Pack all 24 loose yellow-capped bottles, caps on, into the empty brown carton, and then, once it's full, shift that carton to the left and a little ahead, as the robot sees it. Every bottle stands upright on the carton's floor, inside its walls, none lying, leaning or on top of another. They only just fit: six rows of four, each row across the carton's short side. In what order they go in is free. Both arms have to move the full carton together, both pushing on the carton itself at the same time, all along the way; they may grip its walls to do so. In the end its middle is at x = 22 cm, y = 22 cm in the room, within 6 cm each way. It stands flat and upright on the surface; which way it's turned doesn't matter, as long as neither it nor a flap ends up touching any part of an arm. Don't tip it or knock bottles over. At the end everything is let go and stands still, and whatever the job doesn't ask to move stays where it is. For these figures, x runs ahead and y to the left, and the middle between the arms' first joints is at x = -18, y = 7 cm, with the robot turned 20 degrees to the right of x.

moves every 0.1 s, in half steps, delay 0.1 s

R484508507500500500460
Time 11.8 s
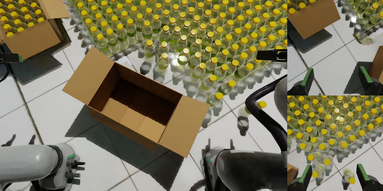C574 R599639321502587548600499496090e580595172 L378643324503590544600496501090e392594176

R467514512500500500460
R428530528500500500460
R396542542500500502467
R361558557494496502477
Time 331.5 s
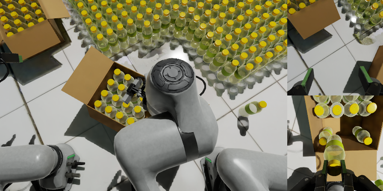C574 R510661272501600497550503587030e558607167 L378643324503590544600496501090e392594176

R514612507508494500490
R512612505506494500490
R508614500504494500490
R508606500504494500490
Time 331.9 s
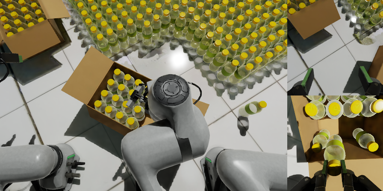C574 R511676273501600499550501587030e559609165 L378643324503590544600496501090e392594176

R508598500504494500490
R508580500504494500490
R508568500502494500490
R508554500502494500490
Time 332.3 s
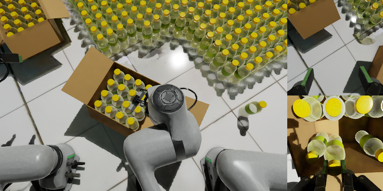C574 R511686273501600499550500586030e558611164 L378643324503590544600496501090e392594176

R506548500502492500490
R506542500502492500490
R506540500502492500490
R506530500502494502490
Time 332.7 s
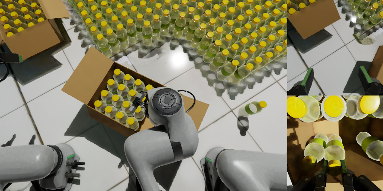C574 R511691273501600500550499586030e558611164 L378643324503590544600496501090e392594176

R506524500502494502490
R506518500502494502490
R506518500502492500490
R506516500502492500490
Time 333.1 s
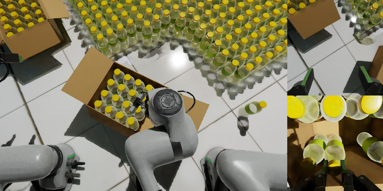C574 R511693273501600500550500586030e558611164 L378643324503590544600496501090e392594176

R506516500502492500490
R506516500502492500490
R506516500502492500490
R506516500502494500490
R506516500502494500490
R506516500502494500490
R506516500502494500490
R506516500502494500490
R506514500502494500490
R506510500
R504504500
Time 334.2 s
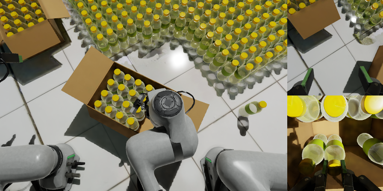C574 R511694273501600500549499587030e558611165 L378643324503590544600496501090e392594176

R504502500
R504502500
R504502500
R504502500
R504502500
R504502500
R504502500
R504502500
R504502500
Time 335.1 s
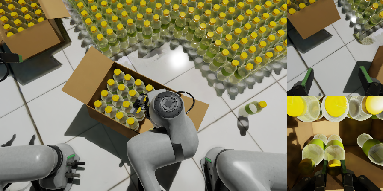C574 R511695273500600501548499588030e559610164 L378643324503590544600496501090e392594176

R504500500498500500515
R504500500498500500515
R504482500498500500515
R502464500500500500509
